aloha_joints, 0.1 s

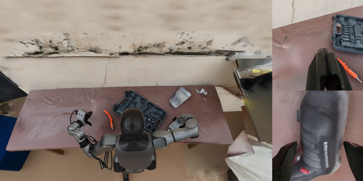R joints -61 -94 92 11 -16 -32 28, 184 -331 35, 7 5 -100, 82 56 8, 62. L joints -2 38 62 -25 -10 52 -84, 221 297 186, 81 -45 -38, -48 -88 2, 0. Camera -175 7 1139, 52 -2 -86, -1 -100 2
[-0.042, 0.663, 1.079, -0.432, -0.174, 0.912, -1.472, 0.00, -1.066, -1.645, 1.607, 0.195, -0.276, -0.561, 0.480, 0.76]

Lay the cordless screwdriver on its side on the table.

[-0.042, 0.663, 1.079, -0.432, -0.174, 0.912, -1.472, 0.00, -1.060, -1.646, 1.603, 0.202, -0.276, -0.566, 0.482, 0.25]
